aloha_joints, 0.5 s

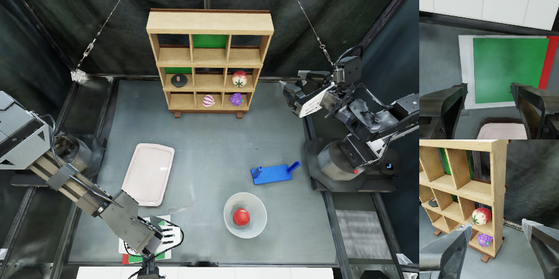R joints 21 -44 57 97 -76 -77, 140 -234 310, 83 53 -18, 54 -84 -1, 61. L joints -35 23 9 -4 64 47, -242 143 40, 0 12 -99, -13 98 12, 56. Camera -259 -7 723, 46 -1 -89, 1 -100 2
[-0.617, 0.404, 0.149, -0.071, 1.110, 0.820, 0.92, 0.366, -0.770, 1.002, 1.690, -1.326, -1.346, 1.00]

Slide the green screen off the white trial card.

[-0.626, 0.426, 0.137, -0.078, 1.087, 0.835, 0.90, 0.366, -0.770, 1.002, 1.690, -1.326, -1.346, 1.00]
